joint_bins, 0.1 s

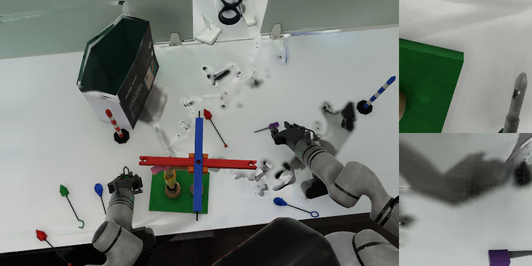R joints -26 105 -116 -106 -14 38 -131, 309 -356 61, 69 -20 -70, 29 96 1, 34. L joints -39 -106 139 74 163 43 -50, 440 73 35, 55 -24 -80, 39 92 0, 20. Camera 124 49 1017, 30 -20 -93, -57 -82 0

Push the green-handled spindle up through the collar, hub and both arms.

128 128 128 128 128 128 128 136 128 127 128 125 129 126 128 0
